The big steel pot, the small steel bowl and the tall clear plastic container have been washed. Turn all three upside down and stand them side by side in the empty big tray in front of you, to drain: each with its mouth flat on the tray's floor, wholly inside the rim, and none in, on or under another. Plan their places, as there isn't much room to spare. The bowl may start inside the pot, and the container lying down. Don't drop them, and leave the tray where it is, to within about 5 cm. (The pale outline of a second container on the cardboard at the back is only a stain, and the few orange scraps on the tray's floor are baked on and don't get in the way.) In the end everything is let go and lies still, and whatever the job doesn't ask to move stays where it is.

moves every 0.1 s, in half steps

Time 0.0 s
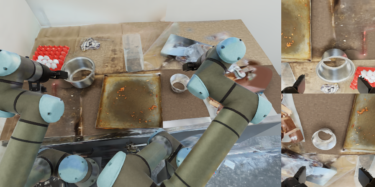C559 R568657381499587549400502494087 L404658370498588548400500495088

R505514513494508503460
R507528523489514509460
R516562550476534517460
R522586567469550522470
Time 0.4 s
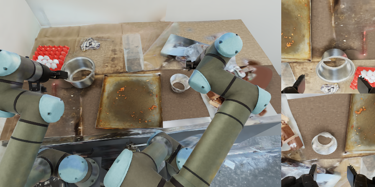C559 R570664386499591541400495508050 L404658370498588548400500495088

R523614577463566526486
R522624571465572524494
R517634558469578520500
R514636550474580519500
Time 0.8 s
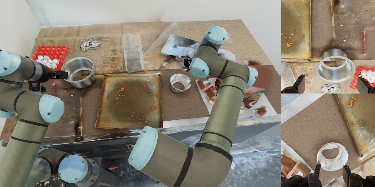C559 R574686398499598521416488553040 L404658370498588548400500495088

R508644533482584516500
R505646525486584514500
R500652516495586511500
R498650516499586512500
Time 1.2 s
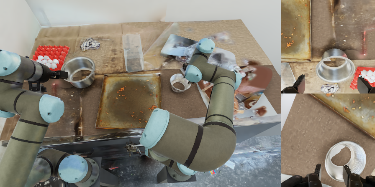C559 R575713403499599514456487589040 L404658370498588548400500495088

R494648513505582511500
R494640515509578511500
R494604515509556507500
R496572514507540507500
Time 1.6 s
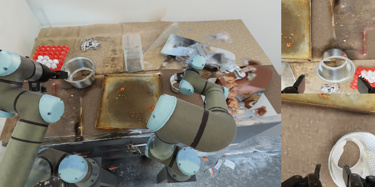C559 R574735406501598519499481598040 L404658370498588548400500495088

R497532508504516502500
R498516502502508502500
hold
hold
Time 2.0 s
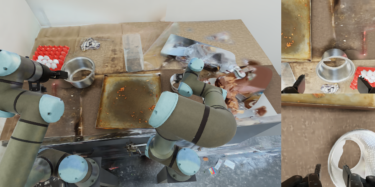C559 R574738407501598520505480598040 L404658370498588548400500495088

hold
R500510502
R500520502
R499544506
R499558508
R499564510
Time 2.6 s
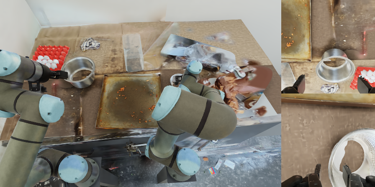C559 R574746408501598521505479598040 L404658370498588548400500495088

R499556510
R499538506
R500524504
R500510500
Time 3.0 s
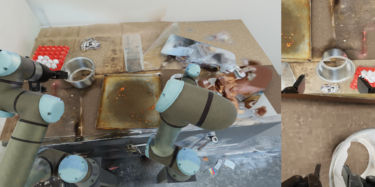C559 R574752409501598521505479598040 L404658370498588548400500495088

R500506500
hold
hold
hold
R500502500500500500461
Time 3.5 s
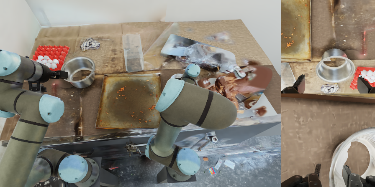C559 R574752409501598520505480598039 L404658370498588548400500495088

R500500500500500500461
R500500500500500500463
R500500500500500500479
R500500500500500500490
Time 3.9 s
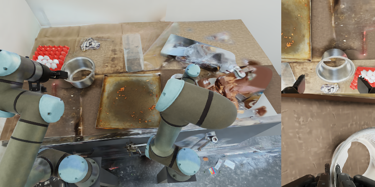C559 R574753409501598520505480598010 L404658370498588548400500495088

R500500500500500500490
R500500500500500500490
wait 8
R500488500
R500478500
R490450497494502499490
R480428496488504501490
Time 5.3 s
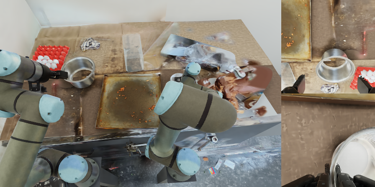C559 R573748408501598518506482598010 L404658370498588548400500495088

R452408484471508503490
R428406475457510505490
R400412464445514505490
R388422458443514505490
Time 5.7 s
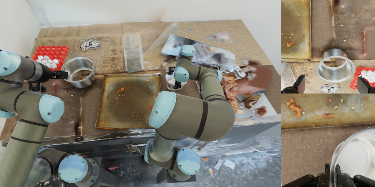C559 R559732403498599490513510599010 L404658370498588548400500495088

R377438453445514507490
R375444453447512508490
R369452452448514510490
R367458452450514510490
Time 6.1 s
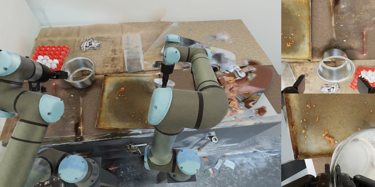C559 R536722394491590458519543588010 L404658370498588548400500495088

R365466450452514512490
R365470450452512512490
R365474450452512512490
R363478449454512515490
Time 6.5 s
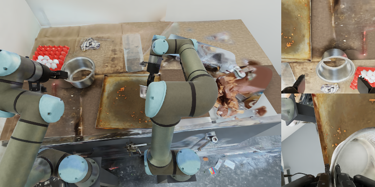C559 R511717384480572434521569569010 L404658370498588548400500495088

R363482447454512515490
R363482447454512517490
R363482447452512516490
R363484447451512518490
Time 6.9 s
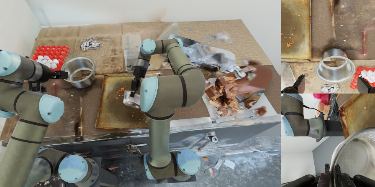C559 R486713374468547418517588543010 L404658370498588548400500495088

R361488447449512522490
R363492447449514524490
R367502450446516528490
R373512452444516528490
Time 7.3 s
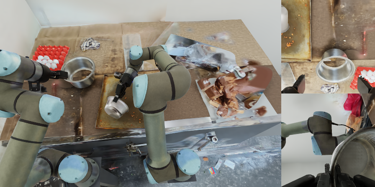C559 R462712364456512411505599511010 L404658370498588548400500495088

R394530461449514526490
R415542468455512523490
R452554482472508517490
R473560491485504510490
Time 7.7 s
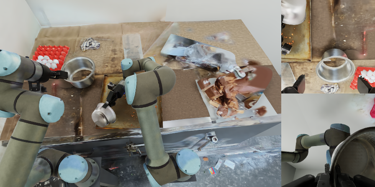C559 R448720359450483415492599485010 L404658370498588548400500495088

R497554508496502503490
R506548517
R516538532
R522534539
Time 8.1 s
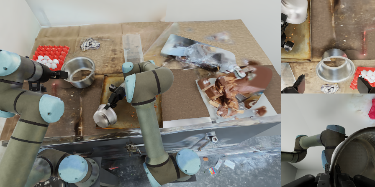C559 R449728362450481415491598484010 L404658370498588548400500495088

R518524532
R513518524
R507510511
R503506506
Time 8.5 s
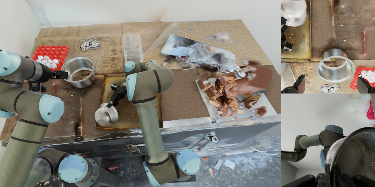C559 R451731365450481415491598484010 L404658370498588548400500495088

hold
hold
R502502504502500498540
R503502506504500498540
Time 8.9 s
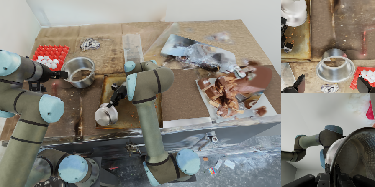C559 R452731366450482415491598484016 L404658370498588548400500495088

R505500509509500495540
R507498511511500495540
R508496513513500493540
R508498513513500493540
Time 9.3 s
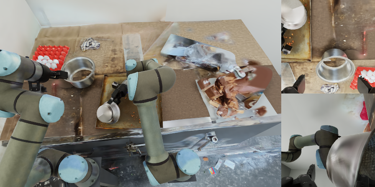C559 R453731368450489414494599491066 L404658370498588548400500495088

R508498513513500492528
R507500513513500492515
R505510509517500490500
R503522504524500487500
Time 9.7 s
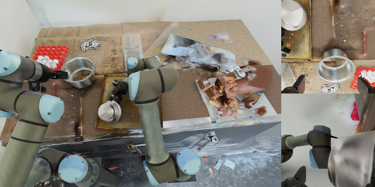C559 R454733370449500414500600500088 L404658370498588548400500495088

R502538500530500482500
R500544500535500480500
R500548498534500482500
R498546498530500483500
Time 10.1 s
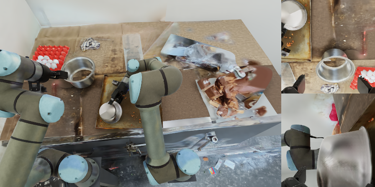C559 R454741370451524416512597521088 L404658370498588548400500495088

R503538504524500487500
R507530511518500488500
R513520522511500493500
R515514526507500495500
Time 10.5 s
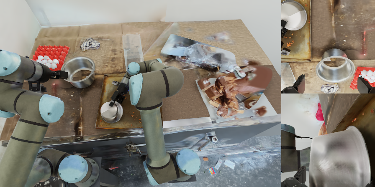C559 R455747372453536419518593530088 L404658370498588548400500495088

R518500534
R520494535
R523472539
R523456539
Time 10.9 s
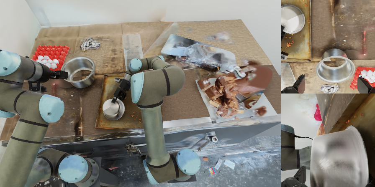C559 R459745378453536420519593531088 L404658370498588548400500495088

R520450535
R515454526
R507472513
R503486506
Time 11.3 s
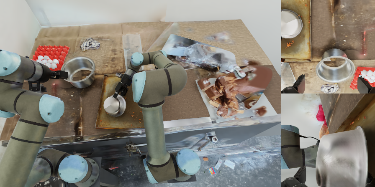C559 R461738382453536420519593531088 L404658370498588548400500495088

R500496502
R500496502
R500496502
R500496502
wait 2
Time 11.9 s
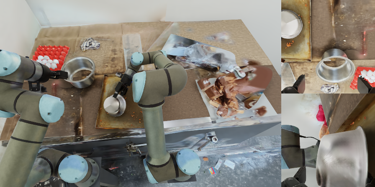C559 R461738382453537420519593531088 L404658370498588548400500495088

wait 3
R500504498509500495500
R498508498517500492500
R499518494530500483500
R497522494535500478500
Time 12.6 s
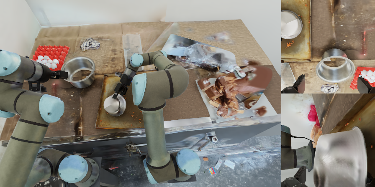C559 R461740382456550425525587543088 L404658370498588548400500495088

R500518496533500478500
R500510502526500483500
R505500509515500492500
R507492511509500495500
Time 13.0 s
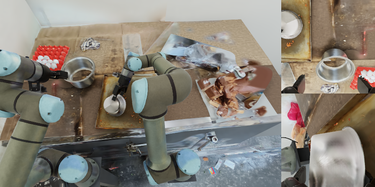C559 R462741383461564434533577555088 L404658370498588548400500495088

R509490511
R507490511
R503496506
hold
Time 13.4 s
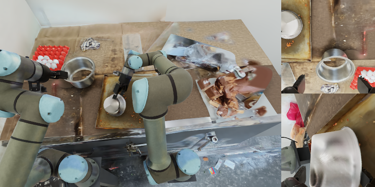C559 R463739385462565435533576556088 L404658370498588548400500495088

hold
hold
R495504493
R491506489498502502500
R481512478493506505500
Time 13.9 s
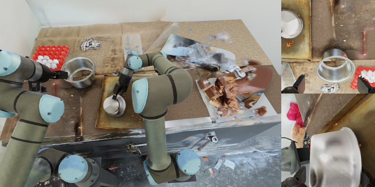C559 R462740384461564434533576555088 L404658370498588548400500495088

R476514469489508507500
R474516463487510507500
R477516461489510505500
R485512458494514503500
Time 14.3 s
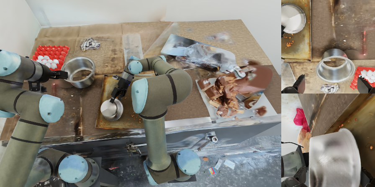C559 R458743378454559433533581548088 L404658370498588548400500495088

R491508457498516502500
R497504457498518502500
R499504462498518502500
R503504476498514500500
